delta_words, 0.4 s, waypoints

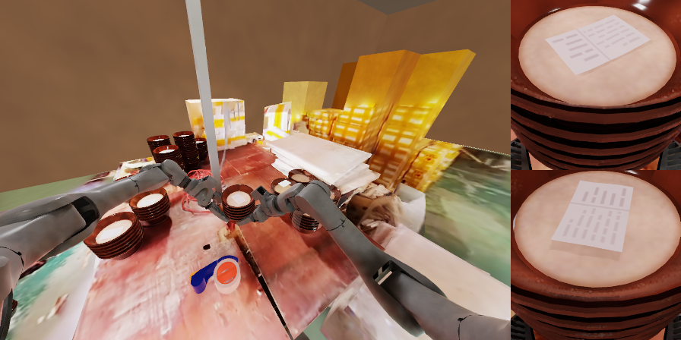R -37 556 497, -54 73 43, 62 0 78, 120. L -136 551 528, 69 72 4, 6 0 -100, 120. Base. Camera 643, 0 51 86, 100 0 0

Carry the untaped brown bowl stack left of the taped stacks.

R right 0 tipaway 0 close 1 L right 0 close 1 B501502478
